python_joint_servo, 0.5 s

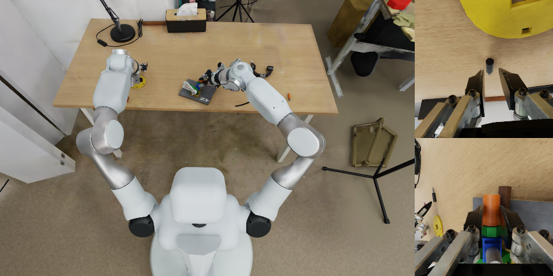R joints -100 -65 80 77 -145 -20 39, 646 5 45, 51 55 -66, -26 -63 -73, 20. L joints 95 72 -39 -62 23 -40 -5, 750 310 27, 70 -5 -71, 7 100 0, 18. Camera -131 -18 877, 48 -1 -88, 0 -100 1
right.servo_j([-1.744, -1.130, 1.394, 1.339, -2.528, -0.343, 0.674])
right.gripper.move(0.020)
left.servo_j([1.664, 1.257, -0.672, -1.075, 0.394, -0.698, -0.087])
left.gripper.move(0.018)

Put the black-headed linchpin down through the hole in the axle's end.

right.gripper.move(0.008)
left.servo_j([1.717, 1.266, -0.679, -1.034, 0.392, -0.688, -0.092])
